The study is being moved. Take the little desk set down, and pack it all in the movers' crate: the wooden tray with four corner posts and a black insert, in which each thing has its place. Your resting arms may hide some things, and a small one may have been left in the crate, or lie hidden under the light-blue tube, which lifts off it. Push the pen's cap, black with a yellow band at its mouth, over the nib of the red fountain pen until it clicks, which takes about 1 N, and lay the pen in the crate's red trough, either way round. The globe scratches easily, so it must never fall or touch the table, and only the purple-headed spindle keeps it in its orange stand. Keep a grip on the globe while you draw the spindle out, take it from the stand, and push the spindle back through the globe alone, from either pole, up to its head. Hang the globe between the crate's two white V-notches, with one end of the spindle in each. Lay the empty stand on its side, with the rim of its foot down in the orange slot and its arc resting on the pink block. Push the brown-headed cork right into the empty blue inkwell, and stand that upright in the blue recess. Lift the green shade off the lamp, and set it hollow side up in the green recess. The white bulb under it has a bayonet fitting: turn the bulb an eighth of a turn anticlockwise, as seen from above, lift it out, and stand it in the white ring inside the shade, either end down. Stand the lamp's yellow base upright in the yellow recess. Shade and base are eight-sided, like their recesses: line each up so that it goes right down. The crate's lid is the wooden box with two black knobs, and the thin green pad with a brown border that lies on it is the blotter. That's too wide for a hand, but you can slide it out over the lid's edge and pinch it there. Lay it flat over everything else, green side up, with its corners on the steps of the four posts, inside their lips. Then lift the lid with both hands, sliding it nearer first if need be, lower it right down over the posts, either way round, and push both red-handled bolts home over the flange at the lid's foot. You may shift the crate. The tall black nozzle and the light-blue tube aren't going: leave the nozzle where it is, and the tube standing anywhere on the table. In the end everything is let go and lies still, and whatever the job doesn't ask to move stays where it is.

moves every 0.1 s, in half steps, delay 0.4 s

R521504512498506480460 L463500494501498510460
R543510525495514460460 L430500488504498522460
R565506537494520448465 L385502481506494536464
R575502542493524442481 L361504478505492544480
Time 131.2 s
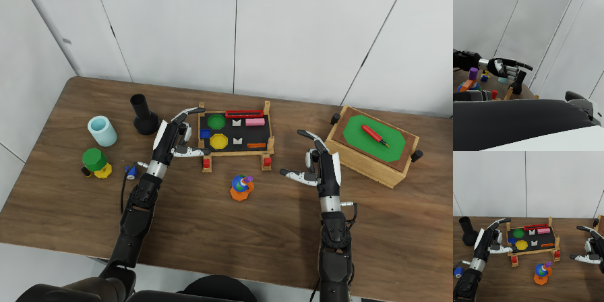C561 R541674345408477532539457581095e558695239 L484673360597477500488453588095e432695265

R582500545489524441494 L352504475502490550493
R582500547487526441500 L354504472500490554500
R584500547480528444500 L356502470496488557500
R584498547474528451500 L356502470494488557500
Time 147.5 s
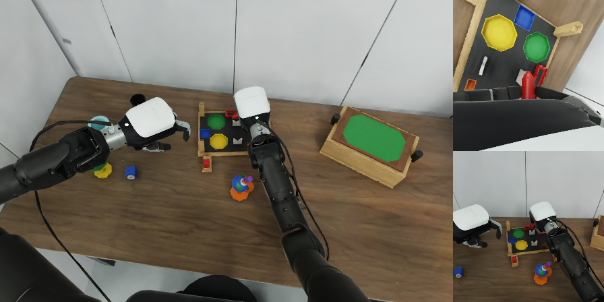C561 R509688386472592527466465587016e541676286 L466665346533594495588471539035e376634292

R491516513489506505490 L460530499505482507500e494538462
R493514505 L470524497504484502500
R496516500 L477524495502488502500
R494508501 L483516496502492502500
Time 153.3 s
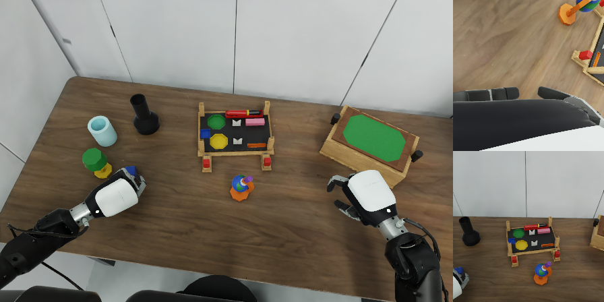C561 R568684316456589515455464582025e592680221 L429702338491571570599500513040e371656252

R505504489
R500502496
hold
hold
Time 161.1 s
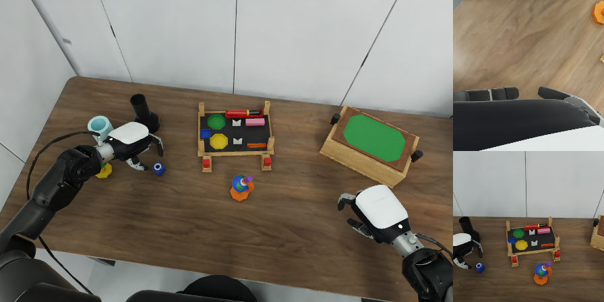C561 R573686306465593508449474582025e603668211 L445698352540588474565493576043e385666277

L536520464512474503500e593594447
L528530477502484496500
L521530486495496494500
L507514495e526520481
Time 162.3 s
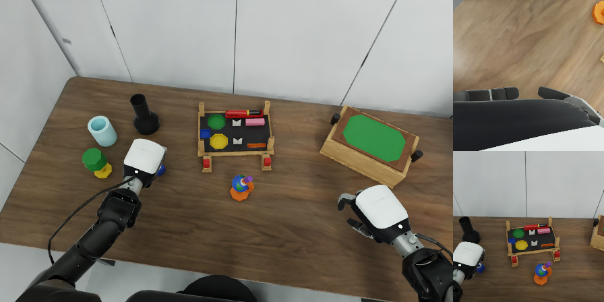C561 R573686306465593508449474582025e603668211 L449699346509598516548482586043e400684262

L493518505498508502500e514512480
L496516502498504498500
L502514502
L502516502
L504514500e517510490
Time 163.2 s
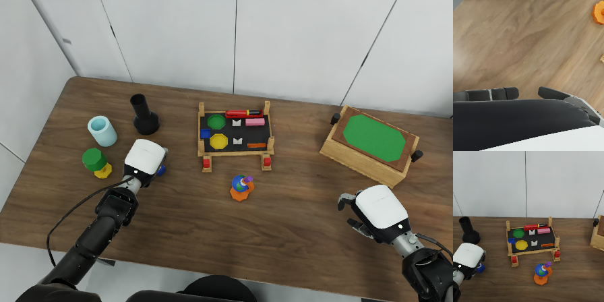C561 R573686306465593508449474582025e603668211 L449705348510598515554482582043e402686259

L500500500500500500479
hold
hold
hold
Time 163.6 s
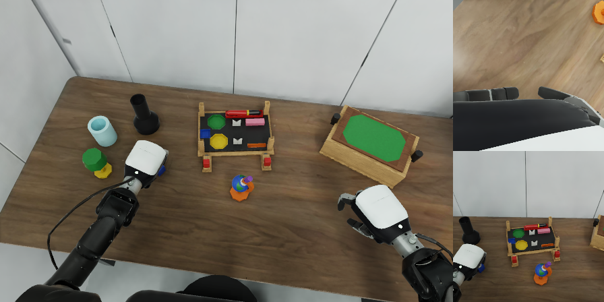C561 R573686306465593508449474582025e603668211 L449705348510598515554482582027e403687259

hold
L507470507502506502490
L512440515502510502490
L546444553509538505490
L577452594517562508490
L581466614513564507490
L582468618504558504490
L581458612500552500490
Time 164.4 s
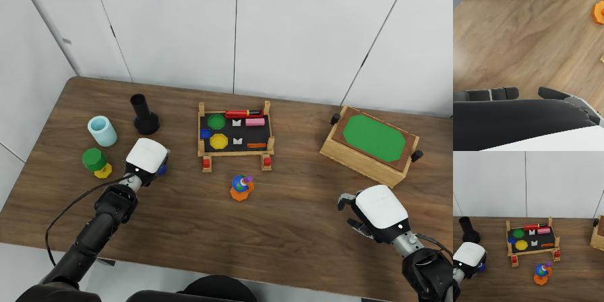C561 R573686306465593508449474582026e603668211 L452701349511599513560483578027e403685264

L582450603498550498490e532386659
L568468581498538500490e523378634
L543492564501528508490
L515514541503514508490
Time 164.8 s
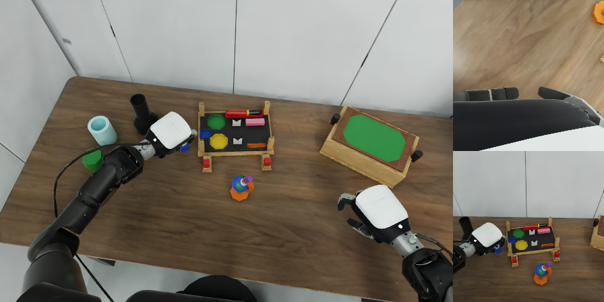C561 R573686306465593508449474582026e603668211 L469697366516598511588481544027e402674288

L499530522501504508490
L497526508e504480514
L500522500e499480512
L500512502
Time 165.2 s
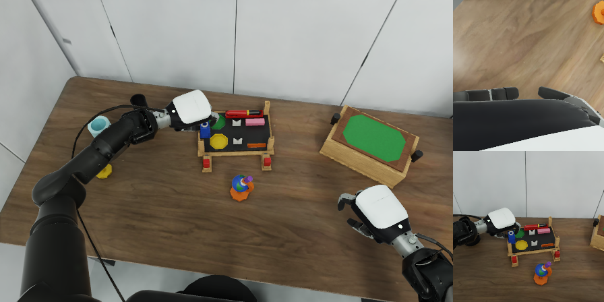C561 R573686306465593508449474582026e603668211 L483695379519598504596480520027e408656310

L497502508
L497496508
L498496504e497486506
L500496504e496486504
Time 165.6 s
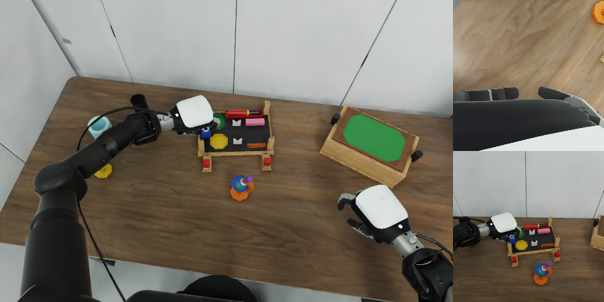C561 R573686306465593508449474582026e603668211 L483701378517598502597483519027e409653313

L496496504
L498494504
L498494504
L498496504
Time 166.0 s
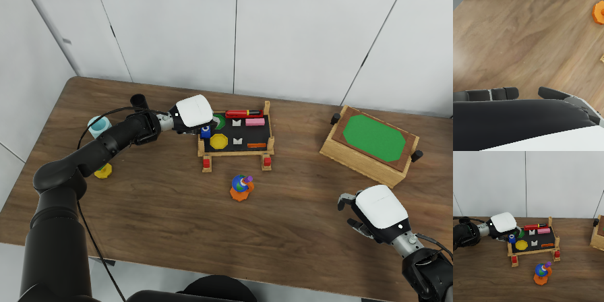C561 R573686306465593508449474582026e603668211 L483701378518598502596482520027e409652314

L500496502
hold
hold
hold
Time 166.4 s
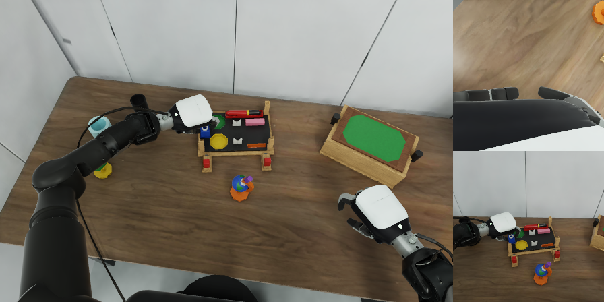C561 R573686306465593508449474582026e603668211 L482701379518598503596482520027e409651314

hold
L498506502
L498510502502502500490
L500512500
L500514498e503482512
L504514496e504478514
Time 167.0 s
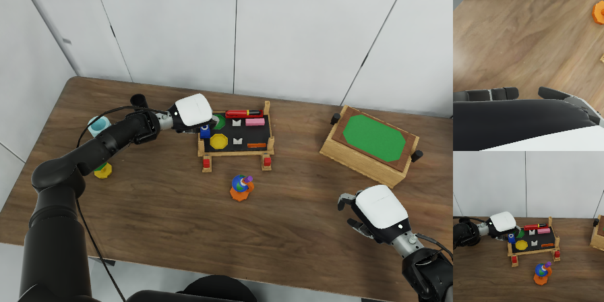C561 R573686306465593508449474582026e603668211 L482700379518598503596482520027e409651314

L498512498
L496508500
L496504500
L496504500
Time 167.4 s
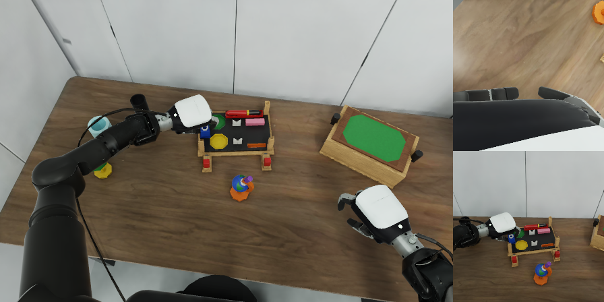C561 R573686306465593508449474582026e603668211 L483702379520598503596480519027e409650315

L496506500
L496506500
L496506500
L498504500
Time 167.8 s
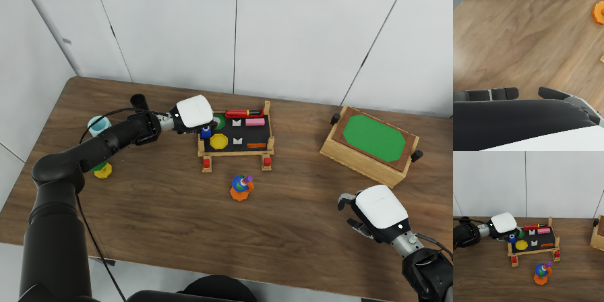C561 R573686306465593508449474582026e603668211 L483702379519598504596481518027e410648316

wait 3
L500496500
L500488500
L499492494
L497498490498502500490
L499500490e495476509
L501502494e501476512
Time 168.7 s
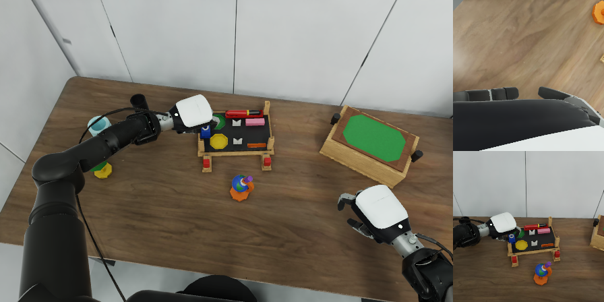C561 R573686306465593508449474582026e603668211 L482702380518598504596481519027e410647316

L500506496502504504490
L502506498
L504510496
L504508496
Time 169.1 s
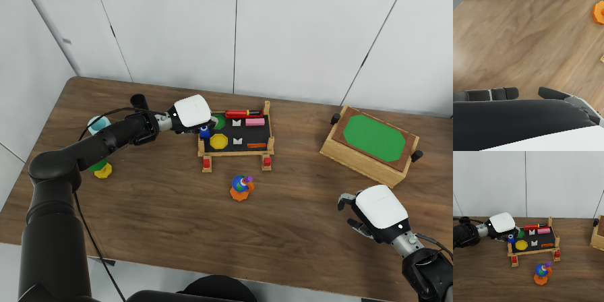C561 R573686306465593508449474582026e603668211 L482702379519598503596481520027e409646317

L500506496e503492506
L500506496e503492506
L500504498
hold
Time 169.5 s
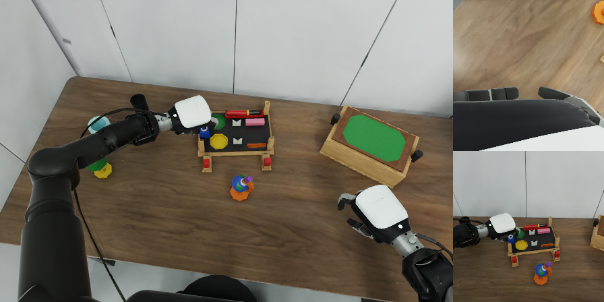C561 R573686306465593508449474582026e603668211 L482702379519598504597481518027e409644318

hold
hold
L500500498500502500527
L502500498500502500527
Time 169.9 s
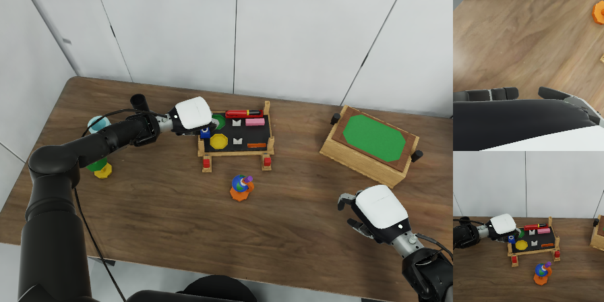C561 R573686306465593508449474582026e603668211 L482703379518598504597482518027e410643318

L502500500500500500514
L502498502500500498506
hold
hold
hold
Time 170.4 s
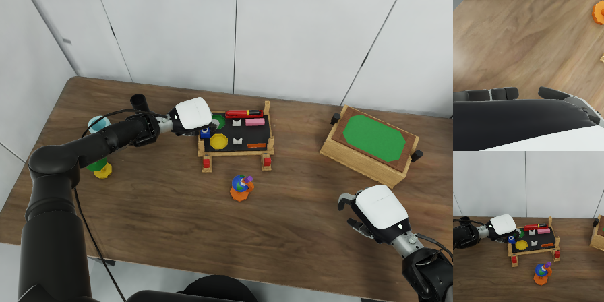C561 R573686306465593508449474582026e603668211 L482703378518598503597482517039e410643318

L498474498
L494448499
L459438493502490500536
L427432492506480499536
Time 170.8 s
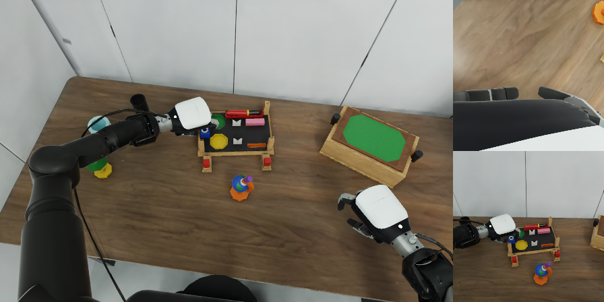C561 R573686306465593508449474582026e603668211 L482703379518598503597482518040e409642318

L389452482509474505518
L368472475510474513505
L360482470508476519500
L359484468509478525500
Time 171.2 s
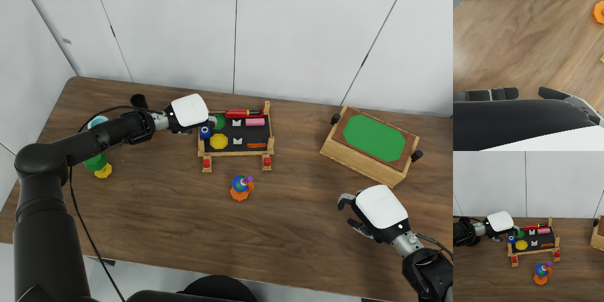C561 R573686306465593508449474582026e603668211 L476694377518598505596482523070e401638315

L362482471509476529500
L362482473509474529500
L365484483507468527500
L364484493507462525500
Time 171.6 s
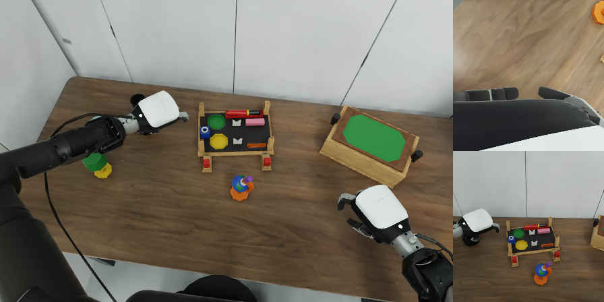C561 R573686306465593508449474582026e603668211 L455689374508599513593488536072e386631306

L378484508506454515500
L391486516506448503500e482512468
L420500519506452495500e489536477
L442516517505458489500
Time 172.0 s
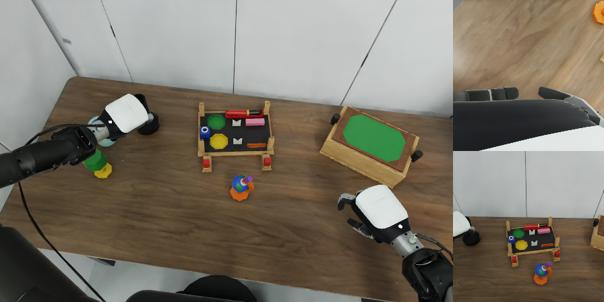C561 R573686306465593508449474582026e603668211 L426686371483597518583504556072e375623295

L467530508501476492500
L484536502500492496500
L496524500e501532492
L498510500e501524492
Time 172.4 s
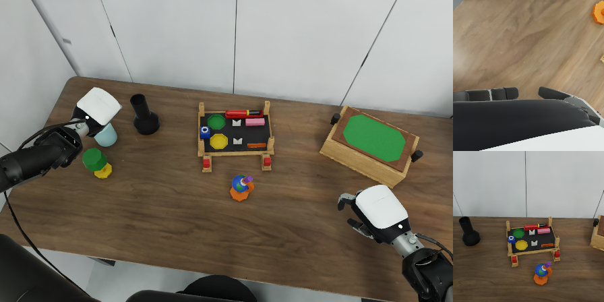C561 R573686306465593508449474582026e603668211 L409684375478596516560500580072e373625290

L500506498
L500506498
hold
hold
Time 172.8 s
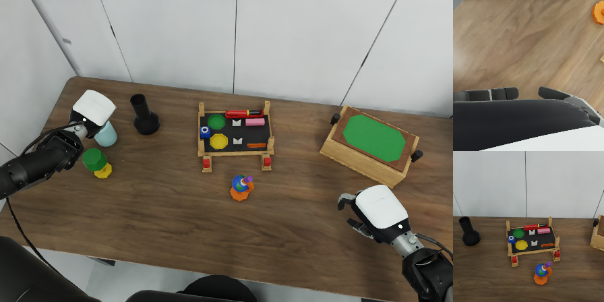C561 R573686306465593508449474582026e603668211 L407687375479597515557499582072e373629289

hold
hold
L496510500
L492518503500498500500
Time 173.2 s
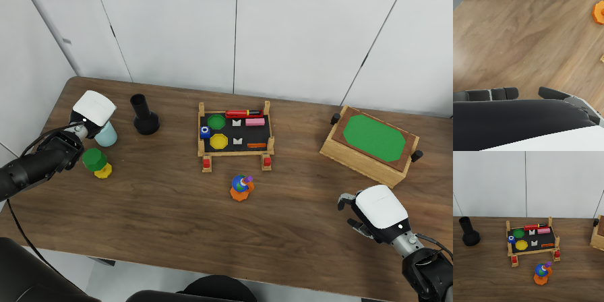C561 R573686306465593508449474582026e603668211 L407688375480597515557499582072e373630289

L492522501
L494518501e503536490
L496514502e502540486
L496522498
L496524496
L498520498
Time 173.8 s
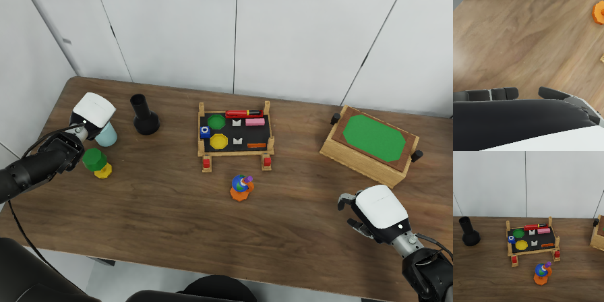C561 R573686306465593508449474582026e603668211 L406691376479597515557500582072e373632289

L500508500500500500460e503522494
L500502500500500500460e503518494
L502504498500498498460
L500502500500498500460
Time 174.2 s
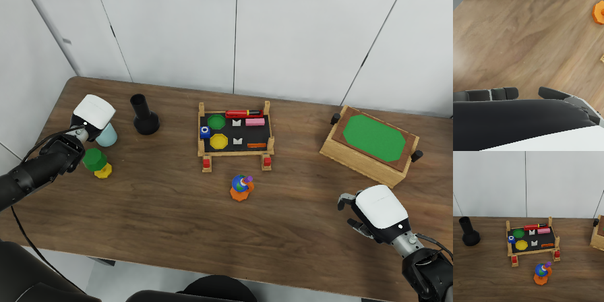C561 R573686306465593508449474582026e603668211 L405694376479597515556500583072e374638287

L500502498500500500460
hold
hold
hold
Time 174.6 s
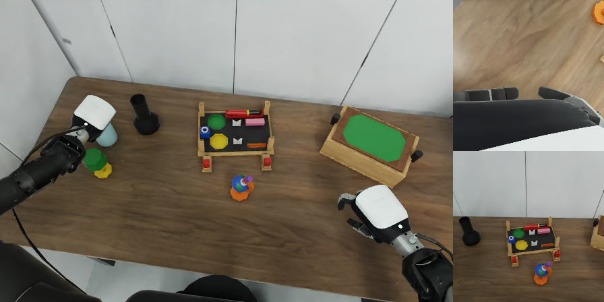C561 R573686306465593508449474582026e603668211 L405694376479597515556499583061e374640286

hold
L500476500
L500452500
L500434502
L501420508e489478493
L502418532500508498490e499480508
L502424552496516498490
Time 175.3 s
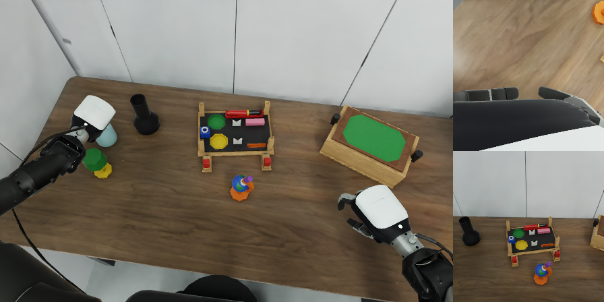C561 R573686306465593508449474582026e603668211 L405694375479597513556501583061e374639286

L494448593501502492490
L491460630510486485490
L502504625513496492490
L518542603512514503490
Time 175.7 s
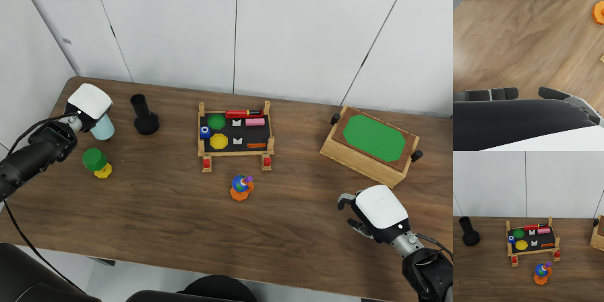C561 R573686306465593508449474582026e603668211 L406682378480598510561504579061e374636289

L517564558503520506490
L511570525493516507490
L505550509494508505490
L503530506
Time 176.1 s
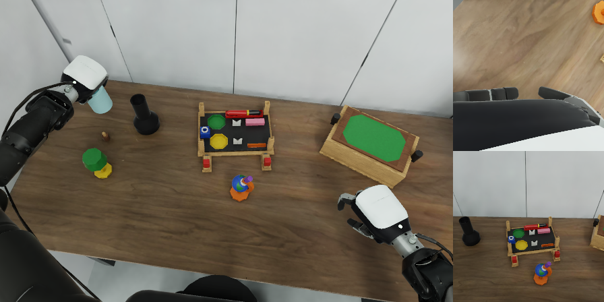C561 R573686306465593508449474582026e603668211 L404679401483597520561495579061e382637299

L505508506
L500502504
L500498504
L500496502
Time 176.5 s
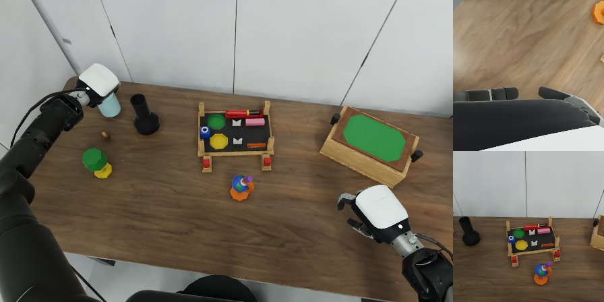C561 R573686306465593508449474582026e603668211 L405692403481597517567500574061e389641305

L502496502
L500496502
hold
L502502500
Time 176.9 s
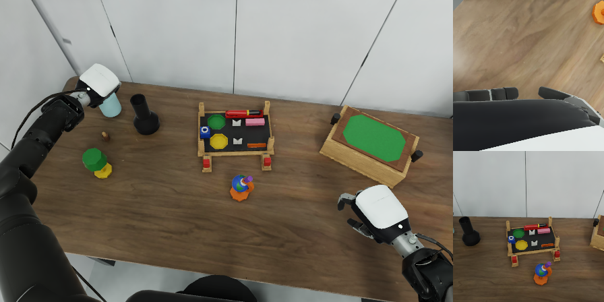C561 R573686306465593508449474582026e603668211 L405692403481597517567500575061e389642305

L504506500504500500490
L502510498
L502512498
L502510498
L502508500
L500508500
L500508500
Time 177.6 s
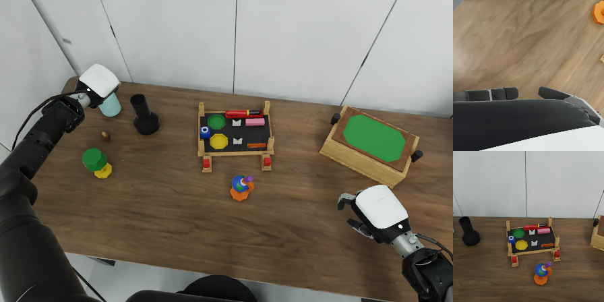C561 R573686306465593508449474582026e603668211 L404693403481596518566499575061e390643305

L502506500e500492504
Le498490504
hold
hold
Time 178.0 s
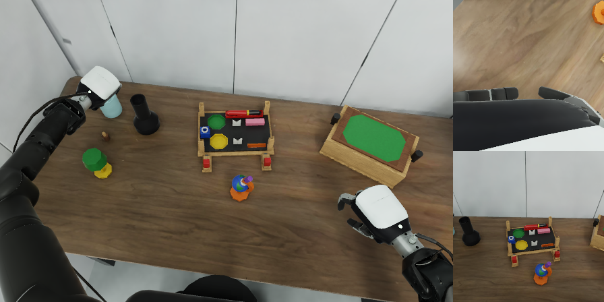C561 R573686306465593508449474582026e603668211 L405694403481596519567498575061e390643305

hold
hold
L500502498498500500530
L500500498498500500530
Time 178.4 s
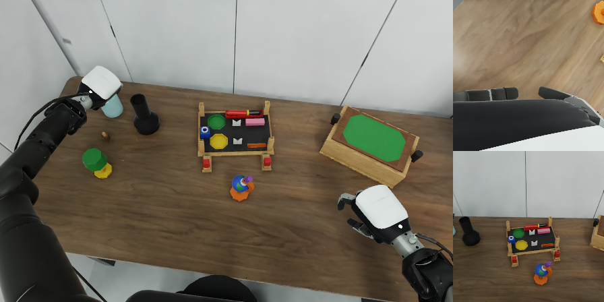C561 R573686306465593508449474582026e603668211 L405694403481596519567498574061e390642305

L500500500500500500516
L500500500500500500505
hold
hold
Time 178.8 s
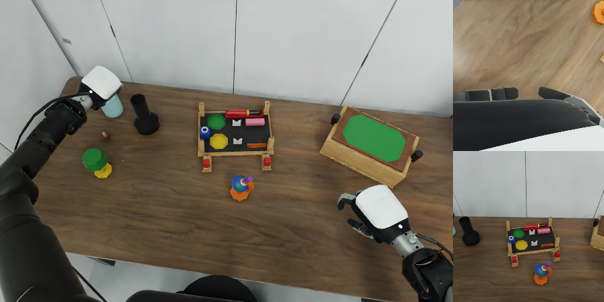C561 R573686306465593508449474582026e603668211 L405694403481596519567498574069e390642305

hold
L504474498
L507450493
L504438467500488482460
L500436446500474466460
L483468407492466461482
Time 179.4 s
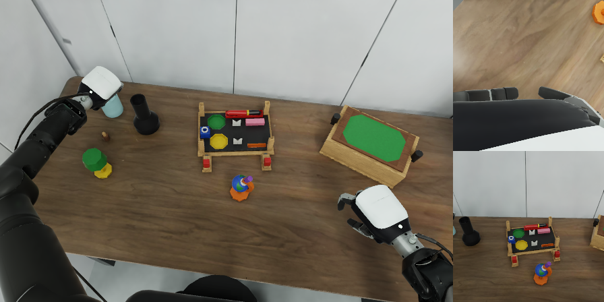C561 R573686306465593508449474582027e603668211 L405694403481597517566500575077e388641304

L474506376479464460500
L472552393472458465500
L469580421468452469500
L489582455475460475500
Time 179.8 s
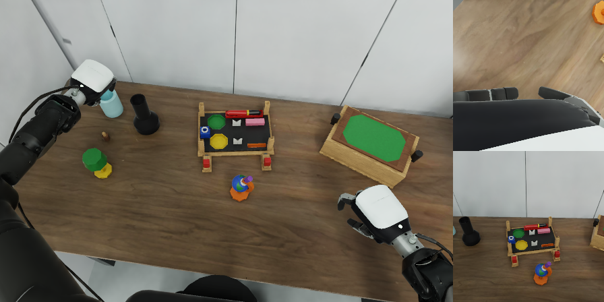C561 R573686306465593508449474582027e603668211 L407682394500599515552487584043e381639297

L507576475482470480500e526566495
L517558490490484487500e528562497
L516542496497494492500
L508524497
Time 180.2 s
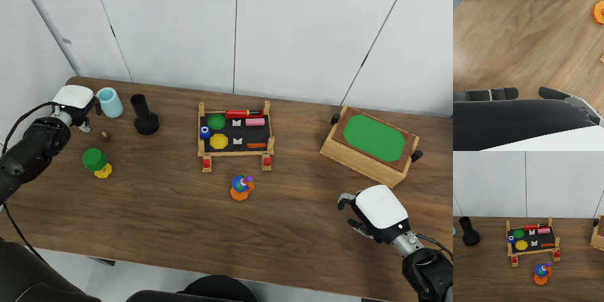C561 R573686306465593508449474582027e603668211 L401692379518598500525495597043e375642287

L500512498
hold
hold
hold
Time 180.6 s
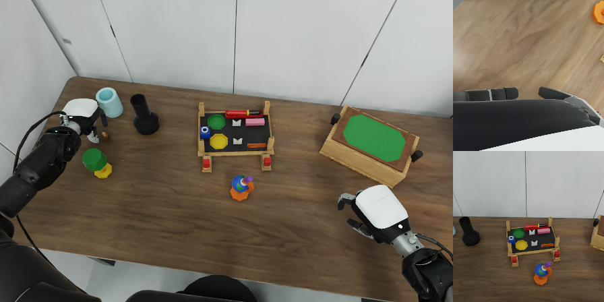C561 R573686306465593508449474582027e603668211 L403702376526596496515500599043e379650287

hold
hold
L500508500
L502514500500498500500
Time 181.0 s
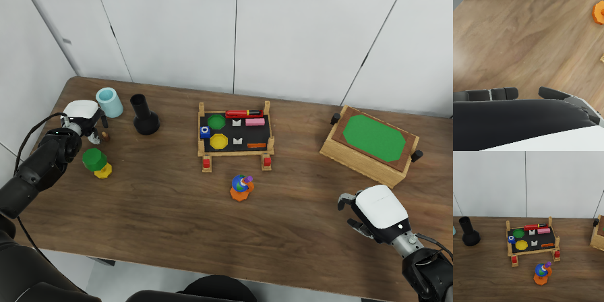C561 R573686306465593508449474582027e603668211 L403702377526596496515500599042e379651286

L504520498
L504520498e515530494
L502514498e515532492
L507518495
L509520495
L506514497
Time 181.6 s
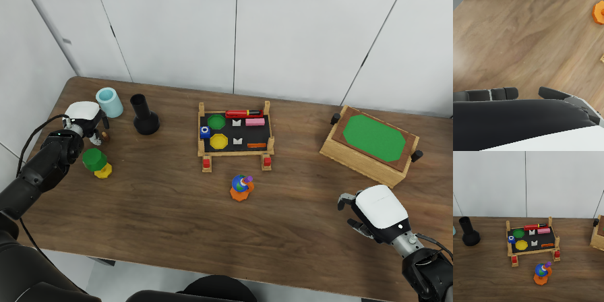C561 R573686306465593508449474582027e603668211 L403704377525597497515499599042e380653286

L502506498498500500461e512518497
L502502500498500502461e510516497
L506504497500500498487
L506504497500500498487
